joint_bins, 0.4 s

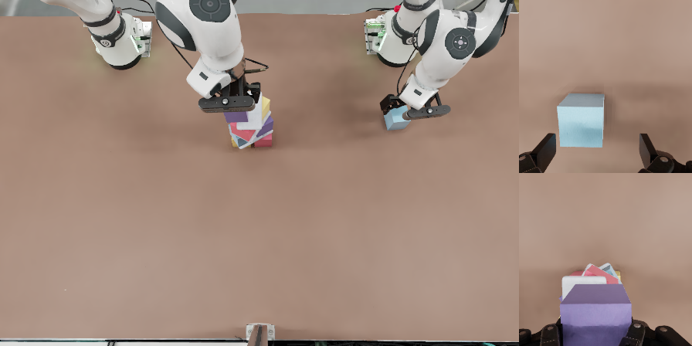R joints 33 11 16 -106 -1 118 49, 397 -54 280, -2 5 -100, 2 -100 -5, 54. L joints -11 -15 -2 -167 -4 149 -17, 308 457 101, -9 -1 -100, 13 -99 0, 86. Camera 856 27 1053, -33 -2 -94, 0 100 -2

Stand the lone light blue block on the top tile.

132 136 128 137 126 127 130 39 132 136 131 126 130 137 132 255
